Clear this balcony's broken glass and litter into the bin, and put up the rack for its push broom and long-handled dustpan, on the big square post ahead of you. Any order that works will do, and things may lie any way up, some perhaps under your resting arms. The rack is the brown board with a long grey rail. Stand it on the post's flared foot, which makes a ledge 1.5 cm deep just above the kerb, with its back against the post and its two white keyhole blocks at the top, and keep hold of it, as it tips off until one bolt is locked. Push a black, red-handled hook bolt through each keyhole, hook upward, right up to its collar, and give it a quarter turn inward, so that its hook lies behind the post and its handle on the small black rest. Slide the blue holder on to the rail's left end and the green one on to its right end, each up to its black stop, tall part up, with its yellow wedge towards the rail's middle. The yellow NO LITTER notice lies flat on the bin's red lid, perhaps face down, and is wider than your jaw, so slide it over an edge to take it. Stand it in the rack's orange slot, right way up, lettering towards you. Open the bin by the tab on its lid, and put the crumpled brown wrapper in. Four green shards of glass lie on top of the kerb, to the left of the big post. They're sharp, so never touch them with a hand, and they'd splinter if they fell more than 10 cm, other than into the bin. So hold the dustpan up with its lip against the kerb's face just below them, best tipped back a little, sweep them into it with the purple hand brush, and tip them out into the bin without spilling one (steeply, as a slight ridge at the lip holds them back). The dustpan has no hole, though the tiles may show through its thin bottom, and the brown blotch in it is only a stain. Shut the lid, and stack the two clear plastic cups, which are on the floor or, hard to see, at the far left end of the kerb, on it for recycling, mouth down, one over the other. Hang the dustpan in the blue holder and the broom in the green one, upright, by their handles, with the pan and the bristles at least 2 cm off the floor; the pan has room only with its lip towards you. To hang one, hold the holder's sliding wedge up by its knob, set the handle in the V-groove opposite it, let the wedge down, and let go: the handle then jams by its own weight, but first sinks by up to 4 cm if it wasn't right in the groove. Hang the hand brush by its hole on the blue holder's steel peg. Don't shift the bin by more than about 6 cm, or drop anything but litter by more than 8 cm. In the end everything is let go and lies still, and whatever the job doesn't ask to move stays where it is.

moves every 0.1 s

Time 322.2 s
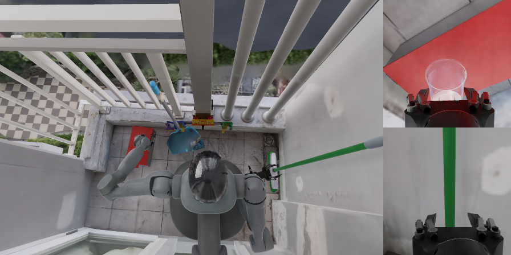C575 R626886277593524527528501404062e569827177 L368918340461587530439500421068e368807244

L499506501
L499504501
L499502500
hold
hold
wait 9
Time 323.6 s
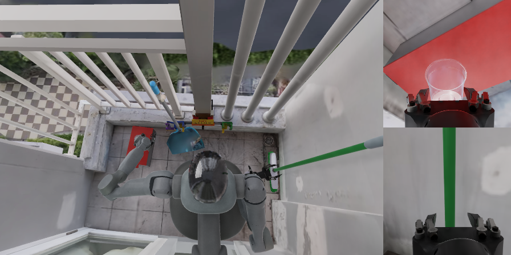C575 R626886277593524527528501404062e569827177 L368918341461587531439501421068e369808244

L500501499500500500514
L500501499500500500514
L500501499500500500510
hold
hold
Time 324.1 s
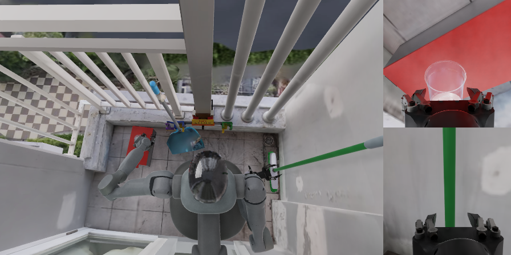C575 R626886277593524527528501404062e569827177 L368919341461587531439501421081e368807244

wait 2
L504488497
L509478493
L513471494
L514471494
L510482497
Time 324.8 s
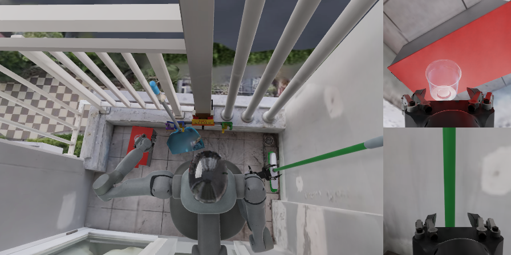C575 R626886277593524527528501404062e569827177 L372909337461587530440501420081e365799244

L505493501
hold
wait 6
R507504503
R512507505
R512504506
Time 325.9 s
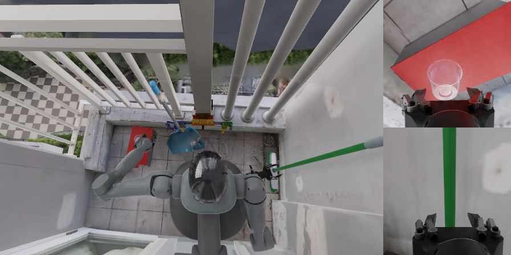C575 R628888278593525527528501404062e570828178 L373908337461587531439501421081e365797244

R511502505
R510501504
R510501504
R506500503
R506500503
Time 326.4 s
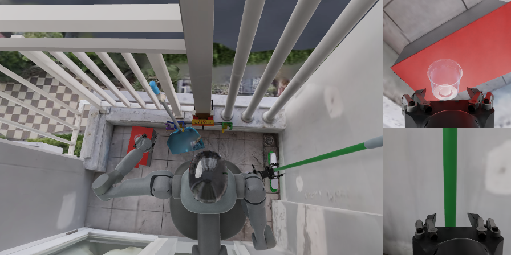C575 R632889279593524527528501404062e573829179 L373908337461587531439501421081e365797244

R506501503
R507500504
R507500504
R506500503
R503500502500500500460
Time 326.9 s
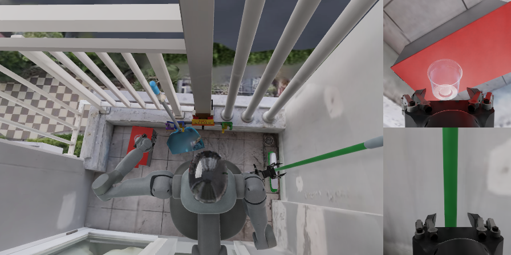C575 R634890280593524527528501404057e574830179 L373908337461587531439501421081e365797244

R501500502500500500460
R501499502500500500460
R501499501500500500467
R501499500500500500479
R501499500500500500478
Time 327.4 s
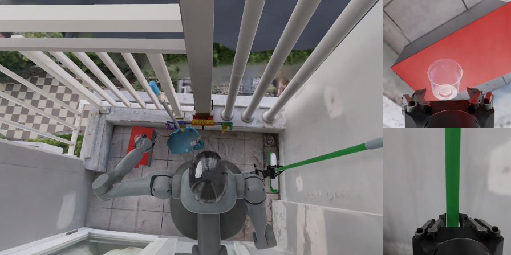C575 R635890280593525527527501404023e574830180 L373908337461587531439501421081e365797244

R501499500500500500478
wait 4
R500491501 L515498501501502497495
R500482501 L530496502503504493495
R501476502 L538495501503505492490
R501483502 L524497499502503495490
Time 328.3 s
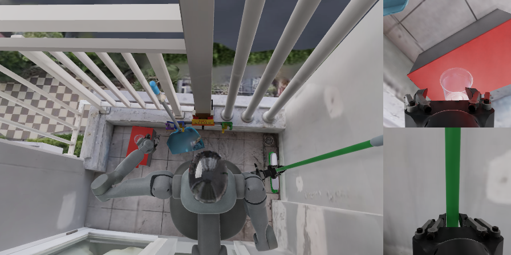C575 R635885280593525527527500404023e575827178 L383907337470588535436508424073e365795244

R500484503501499499490e494495494 L525497500502503494490
R498481504501498500490e493493493 L531497500503504493490
R498477504 L537495501504504492490
R499485504501499500490 L524498499502502495490
R493490511502494500490 L525498500502503494490
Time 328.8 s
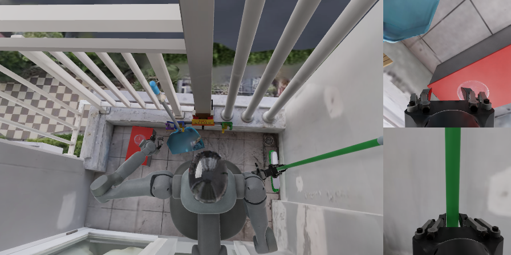C575 R634878281592525530531501405023e574824175 L397905338481589541433519429056e364794242

R488491518503489500490 L532497501503504492490
R484489523504488501490 L538496499503504491490
R490491515502492500490 L524498498501502494490
R488495515502492500490 L525498498502503494490
R483498519503489500490 L532496500503504493490
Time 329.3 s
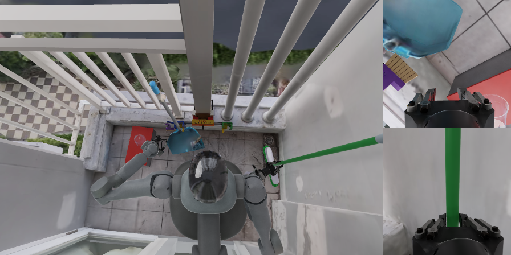C575 R627875290585525546546505412023e579819174 L412903339495589546431530434040e365795240

R479499522503487501490 L538496498503504491492
R487499513502492500490 L525497500502503494500
R486502513502492500490 L524497498502503494500
R480504518502489500490e513497504 L532496499503504492500
R477506519502487500490 L538495497503504491500
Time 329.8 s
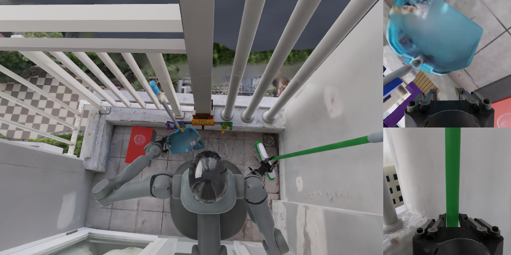C575 R618876298575524562562508422023e585816174 L428900338509586551432543441035e366798238

R485504512502492500490 L524497498502503494500
R486503510502492500490 L525496499502503494500
R482502512502489500490 L531495498503504492500
R479502513502487500490 L538494497503505490500
R486501508501492500490e501496498 L523497497502503494500
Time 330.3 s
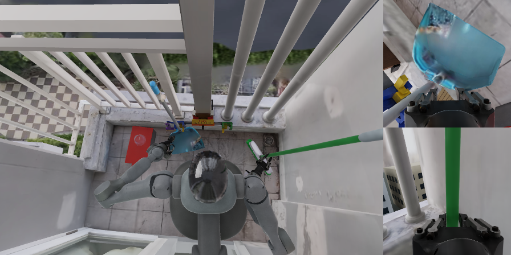C575 R609878303563522574574510434023e591813175 L442897338524581553434554448035e367801236

R488499506502492499490e500494497 L524497499502502494500
R486498505502490499490 L532495499503504492500
R484498506502488499490 L538493498504505491500
R489498505502492500490 L523496499502503494500
R487497505501491499490e501492497 L524496498502503494500
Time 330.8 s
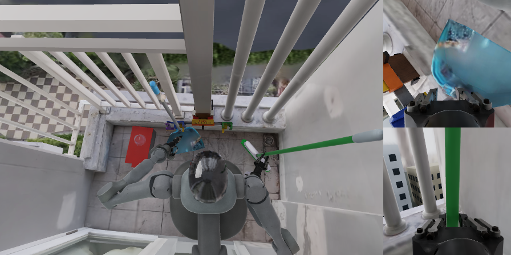C575 R603878306550520584584511448023e595809175 L456895338537575555438564455034e370806234

R482495505501489499490e500489495 L531494499503503492500
R482494504502489499490 L537495497503504491500
R489494504502492499490 L524497499502503494500
R484493506502492499490 L523497499501502494500
R476492509502489498490e498496497 L530495499502503493500
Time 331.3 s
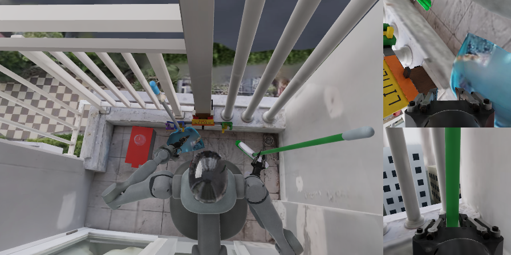C575 R594876308534518592593510463023e597805174 L471891337549567556444573462034e373813232

R471490511502487498490e497496497 L536494498503504492500
R485493506501494499490 L522497499502502495500
R482491507501494499490 L522498498502502495500
R473489511501491499490 L530495499502503493500
R467487513502489499490e499502500 L536494497502504492500
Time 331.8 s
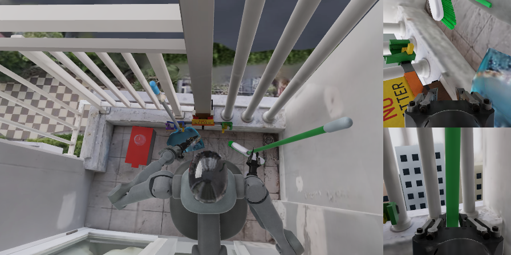C575 R581874312519517597598507479023e598804174 L486888336559558556450581469034e378822232

R479490509502493499490e494503497 L522496499502502496500
R482489509502495499490 L523498499501502496500
R475487512501494499490 L531496500502503493500
R468484514501492499490 L537495500503504492500
R479488510502495500490 L522500499501502496500
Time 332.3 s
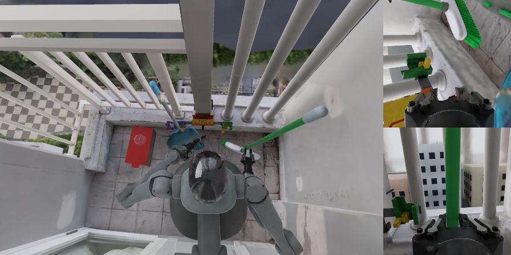C575 R570870316508517598599505491023e597806175 L501885336568549555457587475034e385831233

R479488510502495500490e496507501 L523500502501502495500
R473487512501494499490 L531500505503503493500
R469484514501494499490 L536501505503504492500
R480487510502496500490 L522503502501502496500
R480488511501496500490 L521505506501502496500
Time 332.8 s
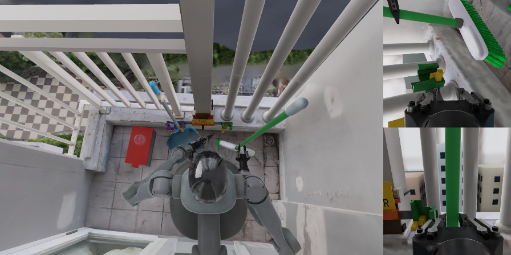C575 R560866320500517598600502499023e596809176 L513885337574541553464591480034e392839235

R474487515500494499490 L529505510502503493500
R469482518501493500490 L534507512502504492500
R480486512502495500490 L521508507501503495500
R481489516501494500490 L506505503
R477490522500492499490e501521514 L500503500
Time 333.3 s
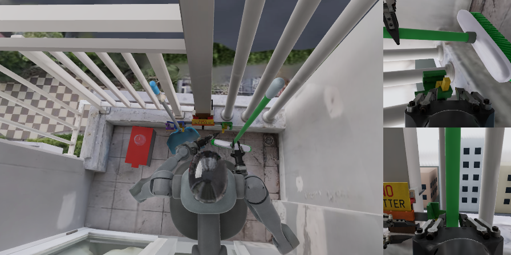C575 R548864328489520597599500511023e597816180 L524886341580532550472595485034e400846240

R476485524501492499490e500523515
R486488516501496500490
R490491515501496501490
R491493516500495500490
R493492517501496499490
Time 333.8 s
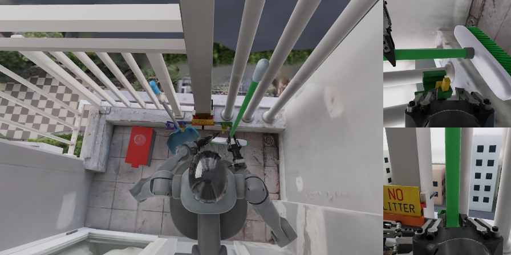C575 R541861336481522596598499520023e599823186 L525886341580532550472595485034e400846240

R494492514501497500490
R494493511501497501490
R496494509501497500490
R497494509
R497495508501498500490
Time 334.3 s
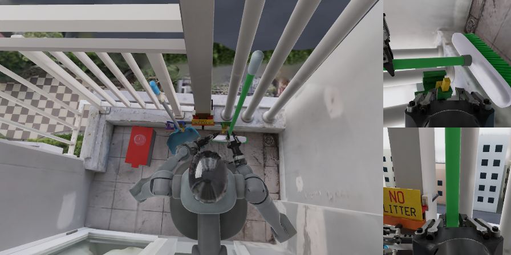C575 R539860340477523595597499524023e600827191 L525886341580532550472595484034e400846240

R496496508
R497496508501498500490
R497495506
R499495503
R499496502
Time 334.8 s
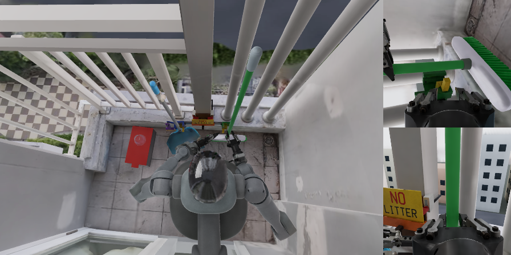C575 R539860342475523594597499526023e601829193 L525886341580532550472595484034e401846240

R499496502
R499496501
R499496501
R499496502
R499496502
R499496501
R499495501
R499495502
R499495502
R499495502
R499495505 L509504504
R499495508502499500490 L518507509500499500500
R500497509 L520508511
R501498509 L517508511500499500500
R500497509501499499490 L513507511
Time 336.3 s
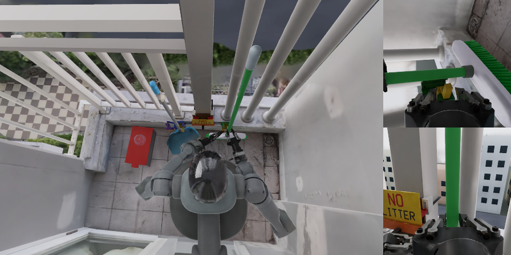C575 R539860345474522594596498527023e601831195 L533889345580531551473595484034e407851243

R500497509 L511507510
R500498506 L505500507
R500498503 L501494503
R500498501 L498487501
R500498501 L496484502
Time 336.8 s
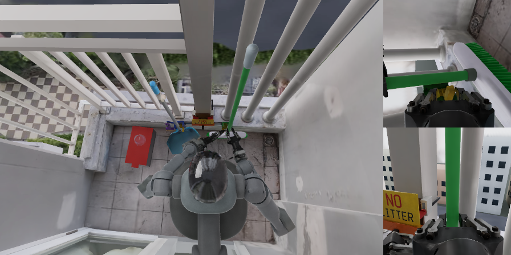C575 R539860347474522594596497528023e601832197 L535887346580532551473595484034e410852245

R500498501 L494483502
R499498501 L494483501
R499497501 L494484501
R499498501 L495487501
R499498501 L496490501
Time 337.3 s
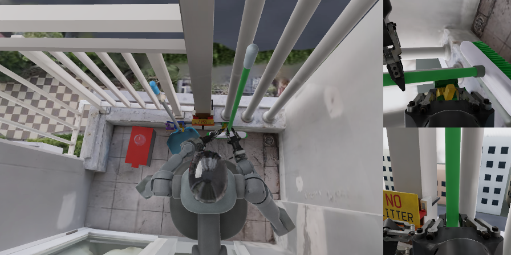C575 R539860347474522594596497528023e601832197 L534880346580532551473595484034e408851244

R499498501 L497494500
R499498500 L497494500
L496494500
L496492501
L496493501
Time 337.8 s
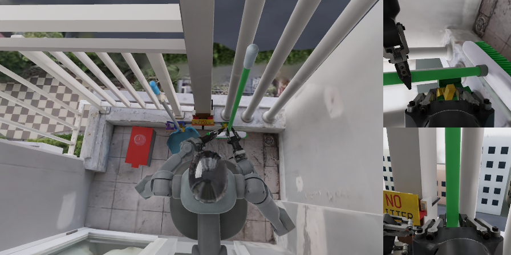C575 R539860347474522594596497528023e601833197 L533878346580532551473595484034e407851244

L497494501
L497497501
L498498501
L498499501
L498499501
L498499501
L498499501
hold
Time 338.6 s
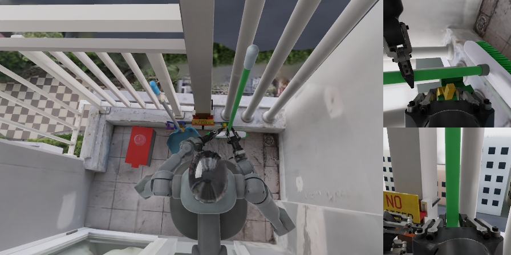C575 R539859347474522594596497528023e601833197 L532876347580532551473595484034e406850244

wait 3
R501500504
R501500508
R501500511
R501501511
R501501511
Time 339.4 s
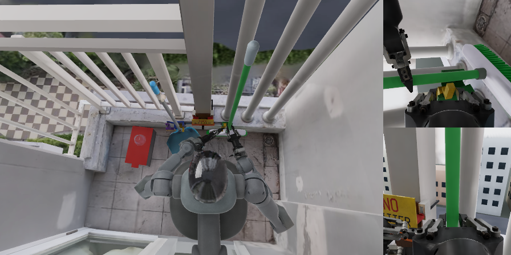C575 R539859351473522594596497528023e600836200 L532876347580532551473595484034e406850244

R501501511
R501501511
R501501512
R503501507
R505501502
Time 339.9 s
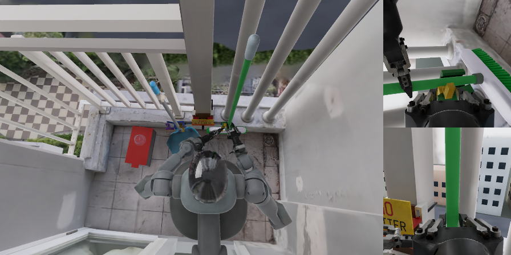C575 R539858355473521594596497528023e600839204 L532876347580532551473595484034e406850244

R506501501
R506501501
R505502500 L502507500
R503502500 L503514500
R502502500 L504519500
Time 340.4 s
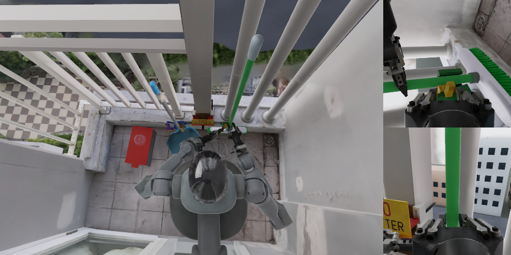C575 R541858355473521594596497528023e600838203 L532878347580531551473595485034e406851244

R502502500 L505518500
R502503500 L504511500
R501502500 L503509500
R501502500 L504509501
R501502500 L504511500
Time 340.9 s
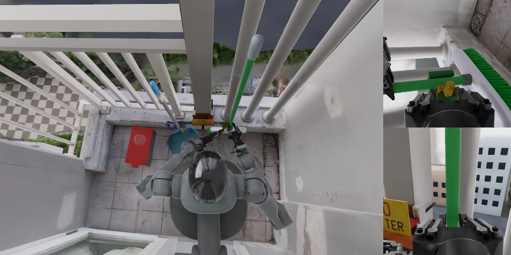C575 R541858355473521594596497528023e601838203 L533885347580532551472595484034e408852244

R501502500 L503506500
R501502500 L502505500
R501502500 L503505500
R501502500 L503507500
R500502500 L503504500
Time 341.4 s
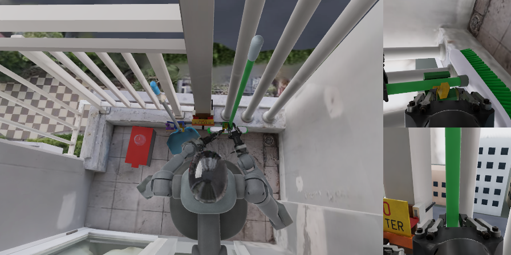C575 R541858355473521594596497528023e601838203 L534888347580532551472595484034e409852244

R498502500 L502501500
R497501500 L502500500
R496501500 L502500500
R496500500 L502500500
R497500500 L502500500
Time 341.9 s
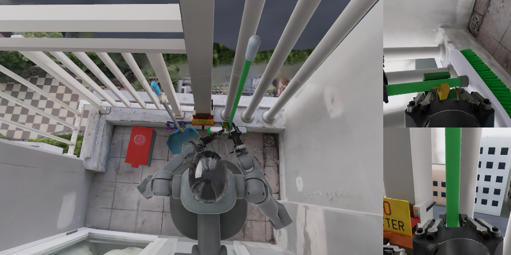C575 R540859355474522594596497528023e600838204 L534888347580532551472595484034e409852244

hold
hold
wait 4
R499500500500501501530 L490496493
R500500500500501501530 L479491486
R503498488500500500526 L471489483
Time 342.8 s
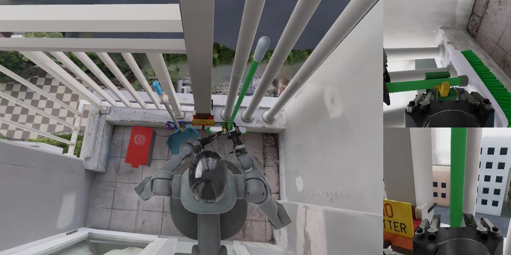C575 R540858355474521594596498527046e600838203 L529886343580532551472595484034e404849241

R508496477500500499509 L470486483
R508498479 L478489488
R508498482 L477488492501499498500
R509497479 L471485493502499497500
R509498478 L468488493
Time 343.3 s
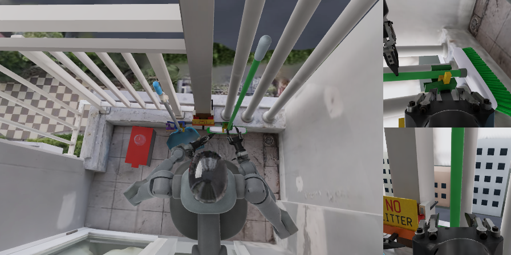C575 R542856345474521594596498527051e603829194 L517881339580529552475596485034e394840235

R499501484498499499472 L469486501501499498500
R489506490497498498472 L469484508502498497500
R485507492497498498480 L469488511502498498500
R477511497496497497494 L471488509502498498500
R470513501494496497500 L469488509503498497500
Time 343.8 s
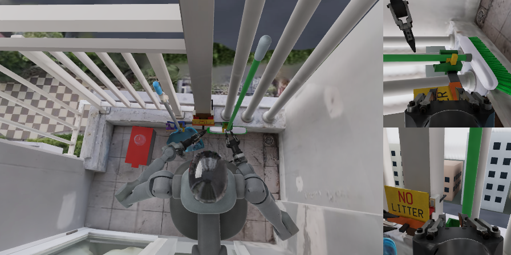C575 R535859340471527592595496532024e602828194 L501872343580522556481597488034e384830233

R466514503494495497500 L468488508502498497500
R479508502497497499500e488517508 L479495505
R480511502496497499500e486517508 L480494503501499499500
R474517502494496497500 L474490503502499498500
R467516504494496496500 L466489506502498498500
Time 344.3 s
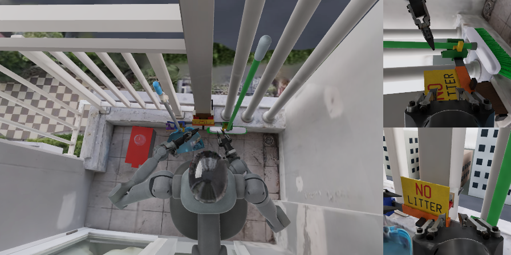C575 R521864342466536587592494539024e597839201 L488867345580517558486599491034e378821232

R478512501496497498500 L479494503
R479511502497497499500 L479495502501499500500
R474518503495495496500 L473489502501499498500
R467519504493494496500 L467488504501499498500
R479512502496497498500 L480495502
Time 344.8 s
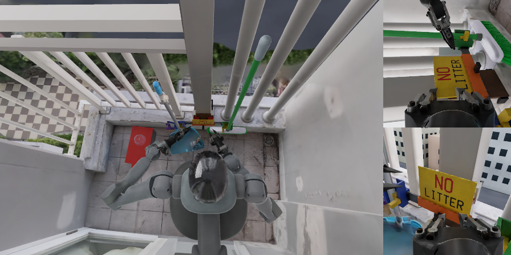C575 R508870344461544581588493546024e592848214 L476861347579512560490599493034e373813231

R479512502496496498500 L492500500
R474519502494494496500e525508558
R469519505494494495500
R483518499497494493500
R483521495496492493500
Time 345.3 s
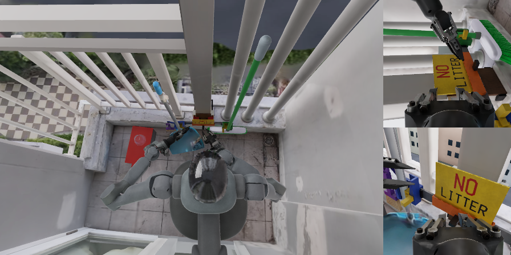C575 R495876346457553573584493554024e602849243 L474862347579513560490599492034e372811231

R475523497494491493500e518484577
R475520501496490492500e511482579
R476522495496486491500
R477521493495484490500
R487518492497484490500e508462563
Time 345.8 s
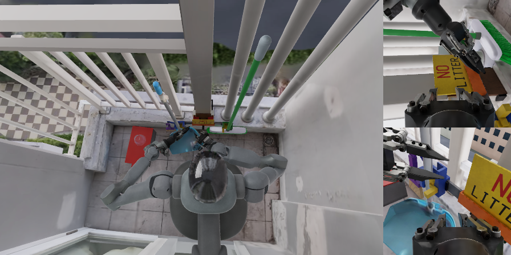C575 R481883344449564557568490572024e607838278 L474861347579513560490599492034e372811231

R495515489499483490500
R507518485498483490500
R514518487498483490500
R526522489498485490500e519458520
R533524489499487490500
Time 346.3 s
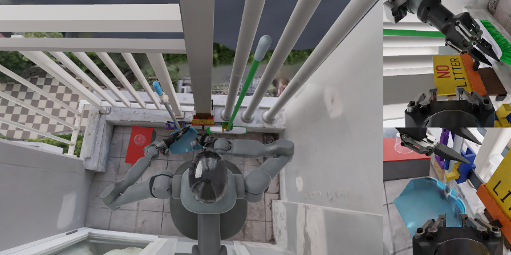C575 R485890337444573539540483590024e614819295 L474861347579513560490599492034e372811231

R529520492499491492500
R529518492498493493500e512471507
R532518492498493493500e513466507
R538521490498492492500
R526515494499496495500
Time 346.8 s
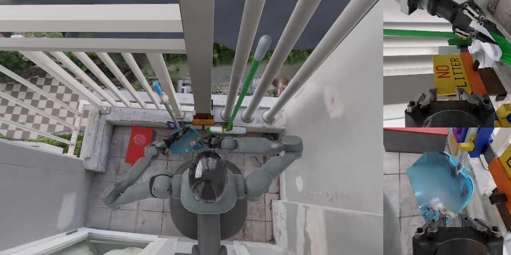C575 R498898331447580528524482595024e621805298 L474861347579513560490599492034e372811231

R526513495498497496500
R529515491498494495500e508475502
R537518491498494493500e509472502
R526514493498496495500
R525512492498497496500
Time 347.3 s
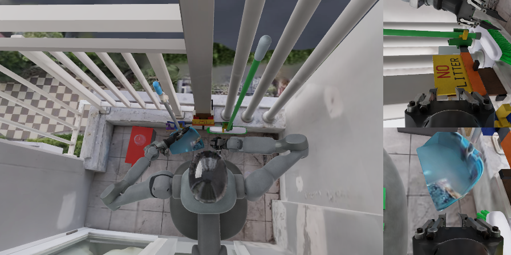C575 R510904326450584520513484598024e624796297 L474861347579513560490599492034e372811231

R530513491498495495500
R536516488497495494500e508482495
R525511494498497496500e504485500
R525511493497497496500
R530513489497496496500
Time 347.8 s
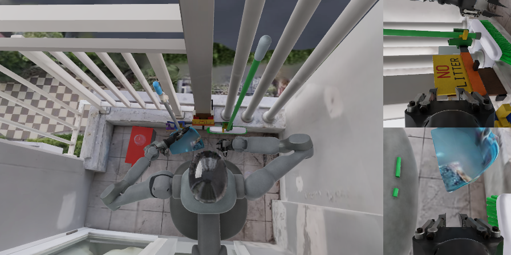C575 R522909321455588512502488599024e627789296 L474861347579513560490599492034e372811231

R536515488497495495500
R525511492498498496500
R524510494498498496500
R529511489497496496500
R536514488497496495500
